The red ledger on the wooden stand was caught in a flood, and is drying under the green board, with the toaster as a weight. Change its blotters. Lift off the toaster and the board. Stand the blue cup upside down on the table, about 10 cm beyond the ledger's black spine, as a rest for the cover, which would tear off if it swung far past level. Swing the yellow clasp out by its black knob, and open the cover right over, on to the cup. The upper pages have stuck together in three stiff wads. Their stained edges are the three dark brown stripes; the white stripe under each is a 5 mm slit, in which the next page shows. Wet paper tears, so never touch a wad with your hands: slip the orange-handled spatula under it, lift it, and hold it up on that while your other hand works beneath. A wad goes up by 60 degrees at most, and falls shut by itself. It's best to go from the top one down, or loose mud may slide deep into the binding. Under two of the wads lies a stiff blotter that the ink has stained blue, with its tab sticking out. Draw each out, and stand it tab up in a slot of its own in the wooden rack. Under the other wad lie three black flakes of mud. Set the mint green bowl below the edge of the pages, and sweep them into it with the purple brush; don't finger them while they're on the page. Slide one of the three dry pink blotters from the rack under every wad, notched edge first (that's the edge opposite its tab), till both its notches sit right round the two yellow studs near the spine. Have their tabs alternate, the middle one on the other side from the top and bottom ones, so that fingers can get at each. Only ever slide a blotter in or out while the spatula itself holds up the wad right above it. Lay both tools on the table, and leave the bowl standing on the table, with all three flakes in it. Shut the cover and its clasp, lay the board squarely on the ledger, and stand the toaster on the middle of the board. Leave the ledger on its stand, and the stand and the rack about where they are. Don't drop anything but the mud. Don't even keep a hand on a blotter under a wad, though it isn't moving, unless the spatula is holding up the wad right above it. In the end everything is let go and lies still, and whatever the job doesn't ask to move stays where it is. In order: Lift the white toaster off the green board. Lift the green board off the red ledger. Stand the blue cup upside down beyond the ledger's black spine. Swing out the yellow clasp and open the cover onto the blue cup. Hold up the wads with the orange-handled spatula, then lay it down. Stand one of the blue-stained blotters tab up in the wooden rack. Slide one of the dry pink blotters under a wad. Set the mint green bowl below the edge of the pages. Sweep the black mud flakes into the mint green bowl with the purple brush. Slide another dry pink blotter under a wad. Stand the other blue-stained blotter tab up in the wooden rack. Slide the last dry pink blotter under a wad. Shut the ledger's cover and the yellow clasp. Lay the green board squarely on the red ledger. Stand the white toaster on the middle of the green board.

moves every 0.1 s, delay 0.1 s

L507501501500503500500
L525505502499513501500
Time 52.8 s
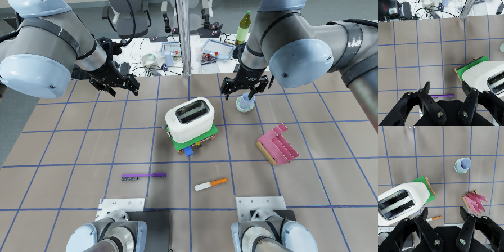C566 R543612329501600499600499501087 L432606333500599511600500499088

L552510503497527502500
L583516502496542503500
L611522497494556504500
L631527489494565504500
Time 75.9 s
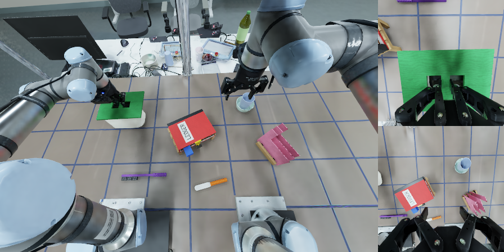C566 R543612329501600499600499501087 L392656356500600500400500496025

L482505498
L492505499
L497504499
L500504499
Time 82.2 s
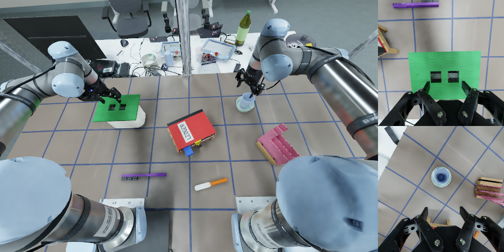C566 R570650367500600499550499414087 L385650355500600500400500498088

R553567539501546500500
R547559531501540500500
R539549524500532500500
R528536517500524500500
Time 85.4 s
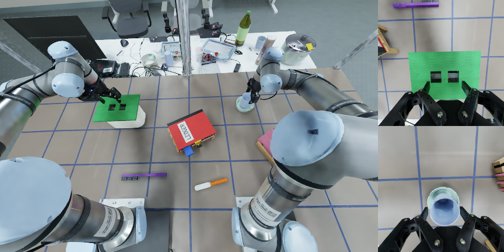C566 R588679379500600500502500400087 L385650355500600500400500498088

R499505499
R499504499
R499503499
R499502498
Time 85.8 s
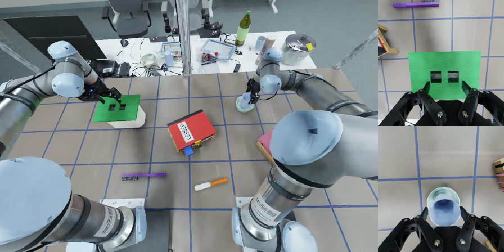C566 R588680379500600500502500400087 L385650355500600500400500498088

R499501498
R499501498
hold
hold
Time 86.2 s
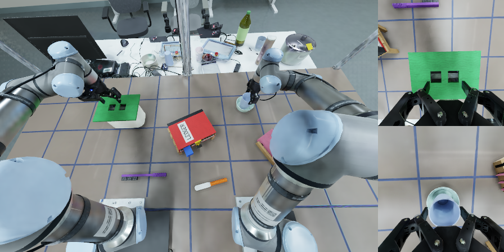C566 R588681378500600500502500400087 L385650355500600500400500498088

hold
hold
hold
R500498501501500500460
R500499501500500500460
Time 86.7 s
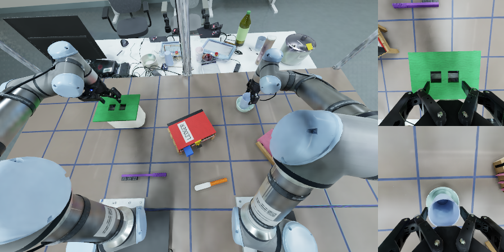C566 R587681378500600500502500400087 L385650355500600500400500498088

R500499501500500500460
hold
R500500500500500500460
R500500501500500500460
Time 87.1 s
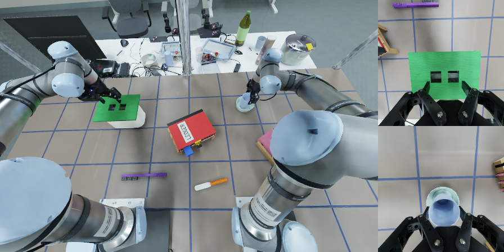C566 R587681378500600500502500400079 L385650355500600500400500498088

R500501500500500500460
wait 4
R500481500
R500461500
R499446500499498502490
R498435501498496504490
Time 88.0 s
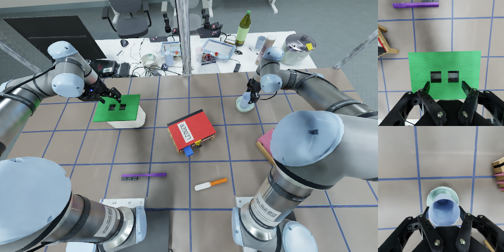C566 R587678378500600499502499400079 L385650355500600500400500498088

R494438501495493509490
R492442501492490513490
R493457500493492512490
R495471500495494509490
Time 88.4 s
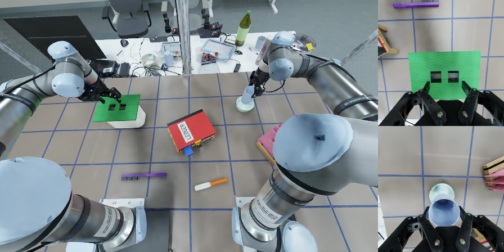C566 R586662379493600495509495400079 L385650355500600500400500498088

R498485499497497505490
R499492500498498503490
R500496500
R501498500
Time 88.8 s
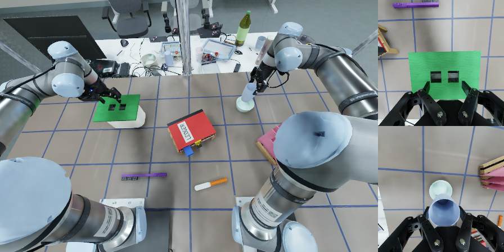C566 R585658379489599492512493401079 L385650355500600500400500498088

hold
hold
R497501498500500501490
R486502492498497505490
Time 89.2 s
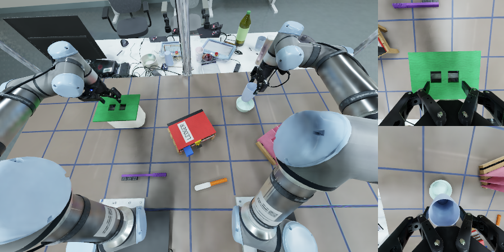C566 R585658379488599491512493401079 L385650355500600500400500498088

R469504482495494510490
R449505469492490518490
R428502456489486526490
R409496445487484534490
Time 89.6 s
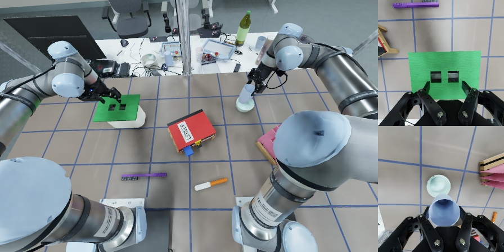C566 R579659375481597487517490402079 L385650355500600500400500498088

R395487437485484541490
R384475432485485547490
R409477447488489537490
R406466448489492540490
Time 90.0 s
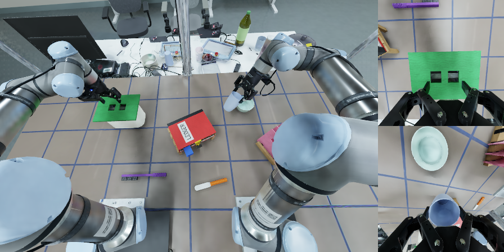C566 R556657361454584471534487407079 L385650355500600500400500498088

R404456451490496543490
R398444453490500547490
R396435460490505550490
R401430470491511549490
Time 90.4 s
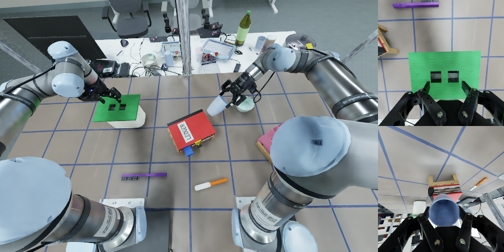C566 R532647349429560462542492410079 L385650355500600500400500498088

R410430483492517546490
R422435496493521540490
R434443507494524534490
R446454514494526527490
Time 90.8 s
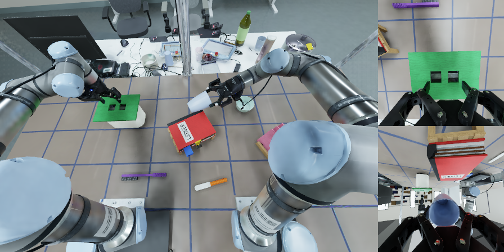C566 R510630344408524468533501406079 L385650355500600500400500498088

R457465518495525520490
R467476519496523515490
R476484517496519510490
R484491513497514506490
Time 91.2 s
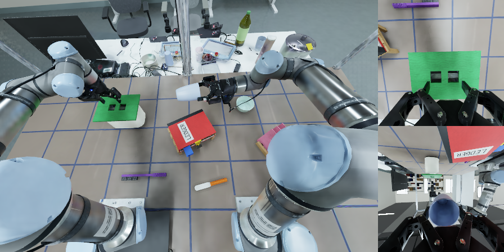C566 R499621348401504488512501401079 L385650355500600500400500498088

R490495507498509503490
R494498503499505501490
R496499500
R497499499
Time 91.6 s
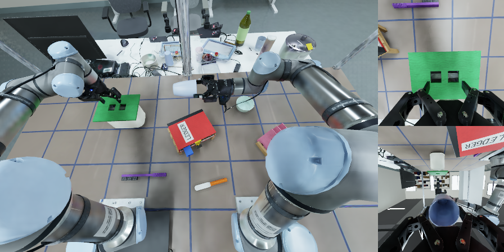C566 R496619351400500497503500400079 L385650355500600500400500498088

R498499498
R498500498
R499500498
hold
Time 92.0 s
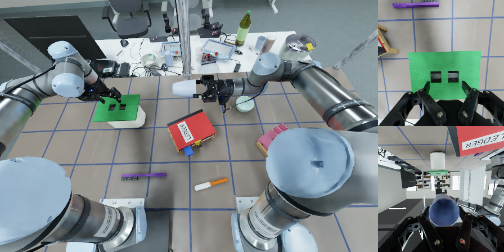C566 R495619351400500498502500400079 L385650355500600500400500498088

hold
hold
hold
L510486497496499495500
L520472495492499491500
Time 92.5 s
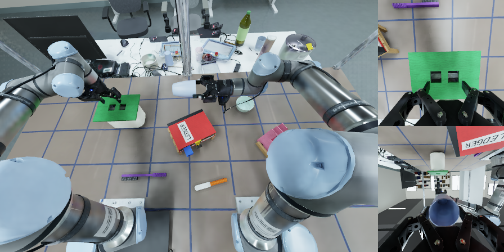C566 R495619350400500498502500400079 L386650355500600500400500498088

L519472495493499491500
L515478496494499493500
L510486497497499495500
L506493498498499497500
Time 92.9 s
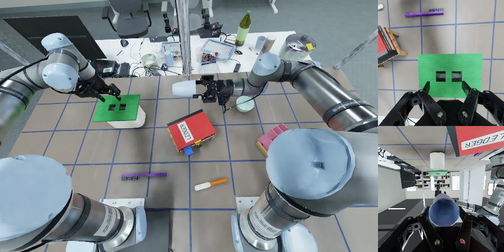C566 R495619350400500497503500400079 L389644354507600495400506497088

L503496499
L501498499
L500499500
hold
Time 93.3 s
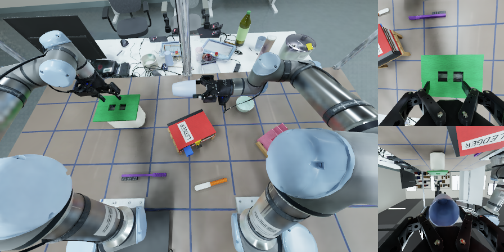C566 R495619350400500497503500400079 L391643354509599493400508496088

L503502499499500499500
L513505494497500496500
L528509487494498490500
L547512478489497483500
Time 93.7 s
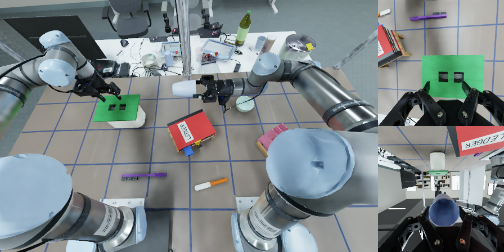C566 R495619350400500498502500400079 L391643354510599492401510496088

L567513469484494476500
L585510461479491469500
L599503455474487464500
L609492453469483460500
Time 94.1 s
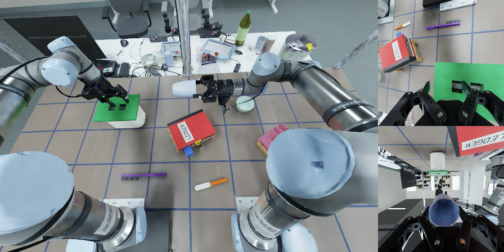C566 R495619351400500498502500400079 L406646347529594482404527489088

L614480455465479458500
L615467461461475458500
L611455472458471458500
L604447484455468461500
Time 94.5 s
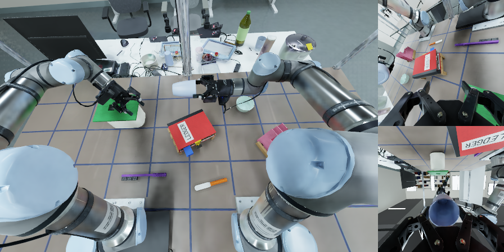C566 R495619351400500498502500400079 L433642336562570466422551463088

L594443499453466464500
L582444513452464468500
L569449525452464472500
L557457535453464477500
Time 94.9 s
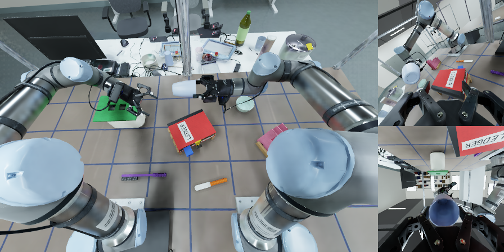C566 R495619351400500498502500400079 L456629334589532467454549426088

L545468541456466481500
L534478542459470486500
L525487539465474489500
L517494533471479492500
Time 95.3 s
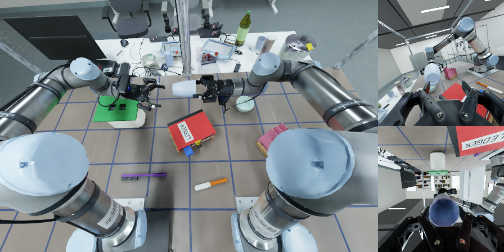C566 R495619350400500498502500400079 L468620343599507487486522403088

L512498525479485495500
L507500516486491497500
L504501509492495499500
L503501504496498500500
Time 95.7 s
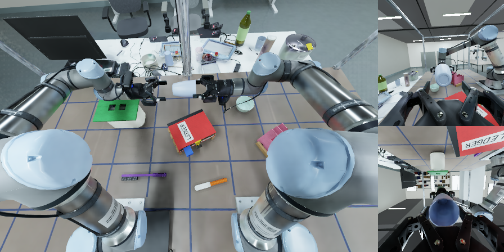C566 R495619350400500498502500400079 L471619350600500501501502400088

L502501501
hold
L502501499
L501500498
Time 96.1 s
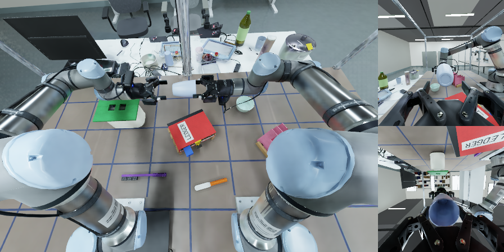C566 R495619350400500498502500400079 L472619351600500502502499400088

L501500498
hold
hold
hold
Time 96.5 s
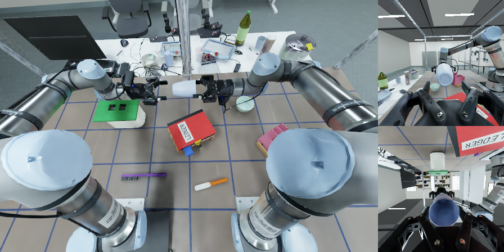C566 R495619350400500498502500400079 L472619350600500502502499400088

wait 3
L504499501
L509499501
L512499501
L514499502
L514499502
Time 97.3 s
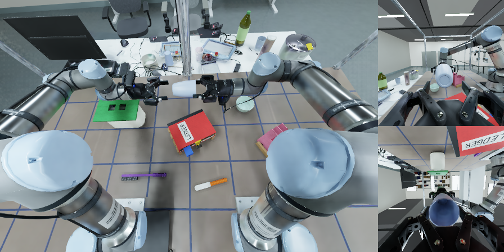C566 R495619350400500498502500400079 L474619350600500502502500400088

L513500502
L512500501
L511501501
L510501501
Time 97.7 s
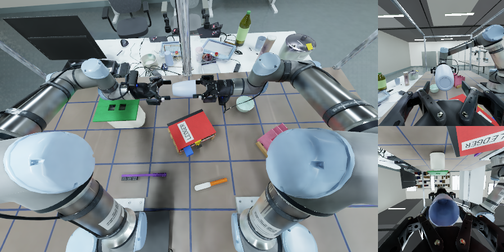C566 R495619350400500498502500400079 L477618350600500502502500400088

L510501501
L509501502
L508501502
L507501502
